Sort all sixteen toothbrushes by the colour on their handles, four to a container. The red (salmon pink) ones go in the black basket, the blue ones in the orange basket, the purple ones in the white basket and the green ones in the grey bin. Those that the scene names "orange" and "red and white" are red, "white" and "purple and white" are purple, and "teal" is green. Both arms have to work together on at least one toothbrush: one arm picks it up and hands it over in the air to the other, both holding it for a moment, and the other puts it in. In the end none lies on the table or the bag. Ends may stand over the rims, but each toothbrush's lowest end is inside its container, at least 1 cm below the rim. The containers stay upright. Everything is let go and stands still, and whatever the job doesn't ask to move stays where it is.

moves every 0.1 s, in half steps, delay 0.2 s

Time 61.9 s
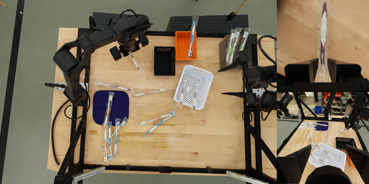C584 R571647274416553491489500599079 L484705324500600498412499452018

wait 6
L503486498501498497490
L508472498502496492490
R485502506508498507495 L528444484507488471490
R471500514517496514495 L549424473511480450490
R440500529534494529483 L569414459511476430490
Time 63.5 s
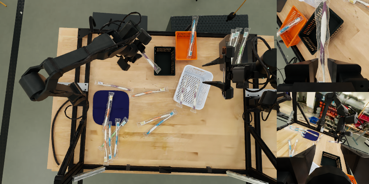C584 R552647284403526501490460591056 L503680314562577513446554436018

R413498533539502533500 L577406445484518415490
R424496524523504521500 L573410443483524420490
R437492510510502510500 L554430458488522442490
R446494505 L535454472490516462490
R463496503 L515478489496508481490
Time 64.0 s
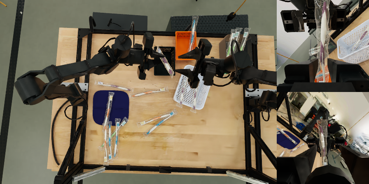C584 R529647293400495505507430571053 L524658301599517500488570430018

R475500500 L504496495
R488502502500500500460
R497498502500500500460
R500502500500500500460
R500500500500500500479
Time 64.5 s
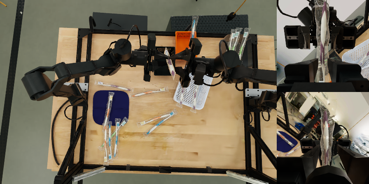C584 R522647293400495504507429571030 L527654299600505495493570428018

R501498502498500501483
R501496502499500503484
R499498503500502500484
hold
hold
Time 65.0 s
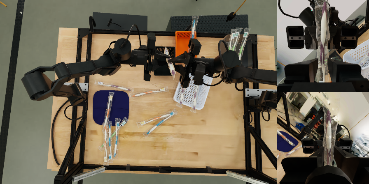C584 R522648293400495504506430571017 L527654299600504496494570428018

hold
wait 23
L500498500500500500526
L500500500498500501526
L502500499500500500521
R500504496 L500498504
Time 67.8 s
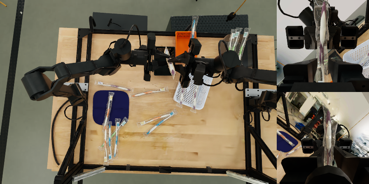C584 R522647293400495505507430571017 L527654299600505495493569428030

R500508496 L498496505
hold
R500504500
R506502499 L487498501
R515504498 L474498503
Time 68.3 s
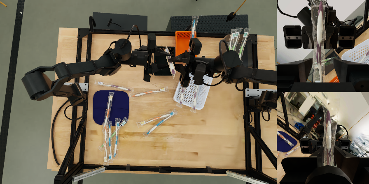C584 R522647293400495505507430571017 L527654299600505495493569428042

R531514490501496486490 L444508499495498507500
R542524481502494471490 L423518497488496516500
R549540461502486446490 L410548486477488536500
R552552450504480429490 L406568479465484552500
R555562442503472418490 L403582474461480565500
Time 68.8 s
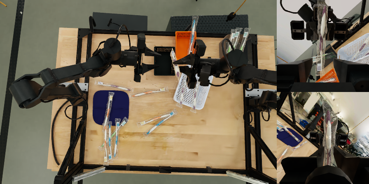C584 R529650291400509502495429570018 L515656298599512497490565425042

R554562440501468419490 L402590472461478570500
R557560438496464422490 L403590470469476575500
R559562437491460423490 L403592470472478577500
R560564439486458425490 L400590469478480579500
R559564442482458427490 L397592471483482580500
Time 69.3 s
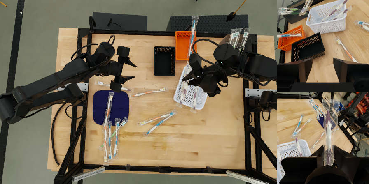C584 R543665276431569478435454561018 L490677291575566502477528407042

R547570458484468447490 L401588471489486579500
R535576473487478464490 L401588471494488579500
R518584495492490482490 L421580478497492564500
R510586506498496492490 L440574483500494548500
R502572508 L468554493500498525500
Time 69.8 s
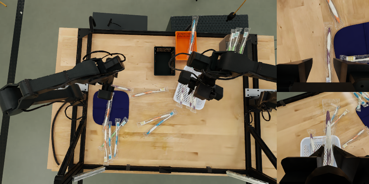C584 R555682265478586454409499542018 L465698283517599499480503402042

R501558506 L488536495499500510500
R499536503 L497516499
R501524502 L500504500
R500508500500498500514
R500502500500500500509
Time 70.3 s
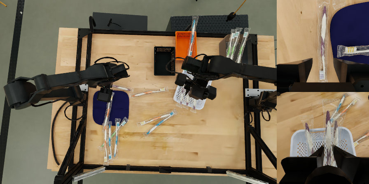C584 R556696266480586453409501541018 L459708282500600499481500402042

R500500500500500500507
hold
hold
hold
hold
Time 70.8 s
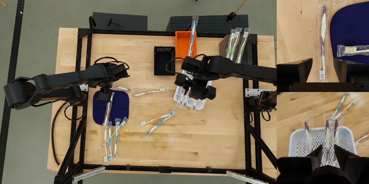C584 R556697266480586453409500540026 L459708282500600499481499402042

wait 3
R502488503 L500512500
R504476507 L503522501
R509450516499506503504 L500538500
R513430520500510504500 L503546501
R521416521499530510522 L497538499
R523410517499548514520 L499526498
R528408514494566522534 L499512498501500502460
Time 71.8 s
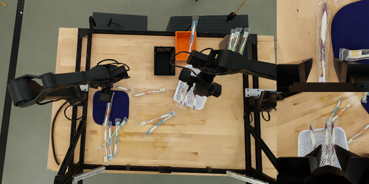C584 R558686269475586455411498546033 L459715282500600499481500402042

R532408512490572526524 L499506498500500500460
R534410508481572531522 L500500500500500500471
R534406511477570533510 L498502501500500500484
R533412509473564533505 L498502501500500500484
R530416508471556534500 L497500499500500500484
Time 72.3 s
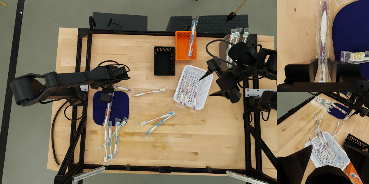C584 R565663272438574474452490587076 L459717282500600499481499402018

R524440505477538529500 L497488499
R516462505484524520500 L497476499
R508484502493510508500 L502450499
R503494501 L500432500
L501442502
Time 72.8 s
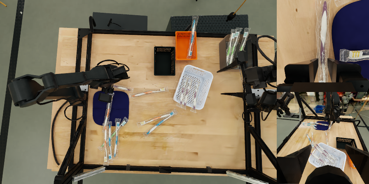C584 R571647274416553490488500599079 L459714282500600499481499402018

L500458500
L501480502
L500492500
hold
hold
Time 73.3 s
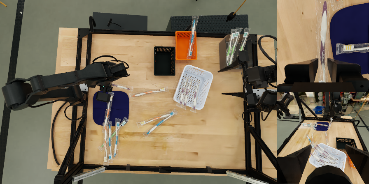C584 R571647274416553490489501599079 L459704282500600499481499402018

hold
L507486501503502496490
L513472499505504493490
L547452499518512474490
L576438497529516458490
R481504499510496506494 L609430494540520441490
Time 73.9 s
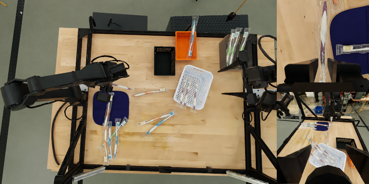C584 R571647274416553490489501599079 L461700281504600502478503402018

R462510498522490511493 L627430493545522429490
R425520494543480524480 L632432490544520423490
R399528495562474537483 L631430489541518422490
R379534492572474542485 L629428490536514420490
R375534494573476544494 L627430489531510421490
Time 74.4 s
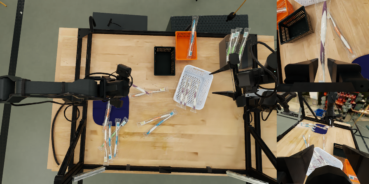C584 R560650273411545492480478595063 L490685280558576529477549416018

R387528490556482535500 L620434490523506423490
R399524492540488526500 L615436488517504424490
R418518493518496513500 L584452494512502443490
R434510496507500505500 L553468496506502462490
R455508498 L525486500502500483490
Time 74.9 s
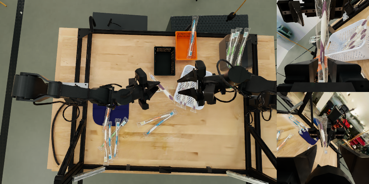C584 R532658272403521491478431569053 L521669277593516534514570430018

R471506498 L508498498
R487502501500500500460 L502498499
R495498498500500500460
R499500498500500500460
R499498503501500502479
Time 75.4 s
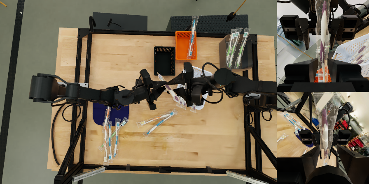C584 R524660271403521491478430568030 L526667277594505535522569431018

R499494503499500503483
R499496503501500502484
R499496503501502502484
hold
hold
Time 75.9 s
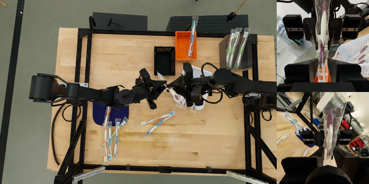C584 R524661270403521490478430568017 L526666278593505536523569432018

hold
hold
L500500500500502500525
L500502500501502502525
L500502500501500502521
R501504497 L499498503
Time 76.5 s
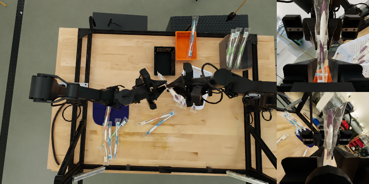C584 R524660271402520491479429568017 L526667277594505534521570431030

R501504497
hold
hold
R508502502 L486500496
R514498501499498498490 L474500490
R536506498503498480490 L456502479508502507500
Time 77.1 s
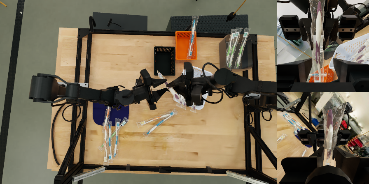C584 R524660271402520492480429568018 L526667277594506534521570432042

R553512493506498465490 L446504473518506511500
R567532485510494440490 L461510471540510526500
R573540482510490423490 L482518471557514537500
R578542479511484414490 L497520470570518543500
R578542479512482411490 L502520471573522544500
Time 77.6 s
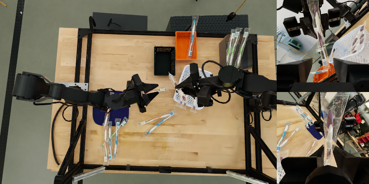C584 R535663269413548489457437564018 L516668271595511531508583445042

R579544477510476412490 L507520471573526544500
R580546478509474413490 L505520472573528544500
R566554486504476429490 L505520472574532541500
R553562493502480446490 L505520472573534540500
R530576504500490470490 L503520473572536538500
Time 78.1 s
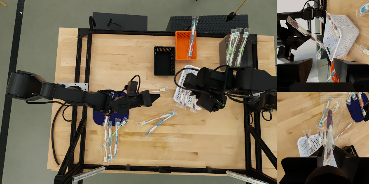C584 R555674264473595484414483547018 L516673264593531521467594507042

R515584510500496488490 L504522470570540539500
R503578510 L504522470569544537496
R503566505 L505522472568546535500
R501540502 L503522473567548534500
R501522502 L502522471565550535500
